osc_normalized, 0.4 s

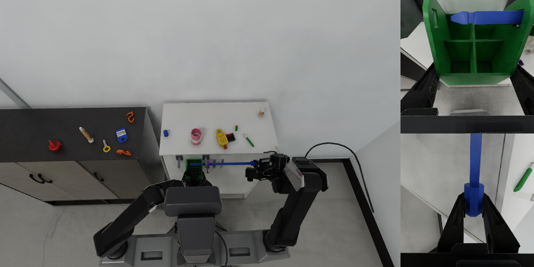R 327 -296 -16, 68 29 -67, 71 -2 71, 22. L 301 1 -56, 86 -2 -51, -3 -100 -1, 80. Camera -81 -7 958, 52 -3 -86, -4 -100 1

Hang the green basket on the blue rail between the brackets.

[0.000, 0.064, 0.001, 0.000, 0.000, 0.000, 1.00, 0.000, 0.000, 0.000, 0.000, 0.000, 0.000, 0.27]
